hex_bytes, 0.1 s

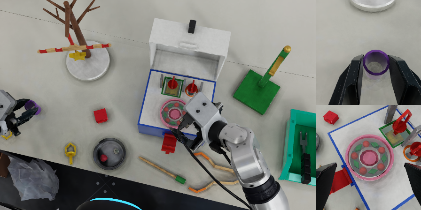R 64 810 235, -57 65 50, 67 2 74, 81. L -327 896 289, 57 55 61, 74 -2 -67, 29. Camera 946, 0 95 31, 100 0 0

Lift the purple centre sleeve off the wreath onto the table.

80080080080080080000F7E07FB8138087FE7FBFFF
